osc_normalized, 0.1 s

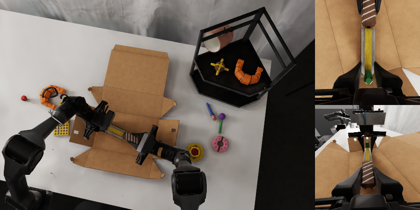R 310 -23 41, 20 90 -38, 98 -21 1, 33. L 340 109 20, -8 -35 -93, -97 22 0, 34. Camera 122 -165 1272, 27 6 -96, 21 -98 0

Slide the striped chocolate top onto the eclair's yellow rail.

[0.005, 0.014, -0.001, 0.000, 0.000, 0.000, 1.00, 0.000, 0.000, 0.000, 0.000, 0.000, 0.000, 1.00]
